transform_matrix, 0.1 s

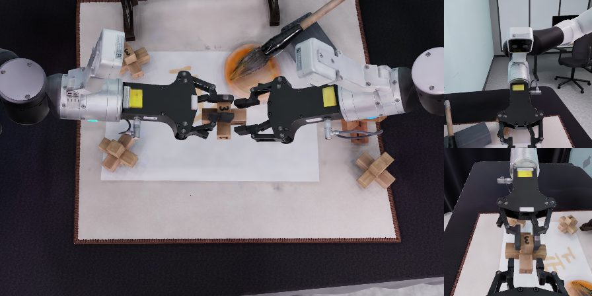R 421 -31 146, 3 91 -41, 100 -3 1, 32. L 423 1 172, -2 -97 -25, -100 2 -2, 17. Camera 143 -5 860, 31 1 -95, -3 -100 -2
right matrix: 0.002 0.999 0.032 0.421 0.405 -0.030 0.914 -0.031 0.914 0.011 -0.405 0.146; gripper: 0.032
left matrix: -0.024 -1.000 -0.019 0.423 -0.250 0.024 -0.968 0.001 0.968 -0.019 -0.251 0.172; gripper: 0.017

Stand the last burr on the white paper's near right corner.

right matrix: 0.003 0.999 0.032 0.421 0.405 -0.031 0.914 -0.047 0.914 0.011 -0.405 0.153
left matrix: -0.024 -1.000 -0.019 0.424 -0.250 0.024 -0.968 0.001 0.968 -0.019 -0.250 0.172; gripper: 0.000
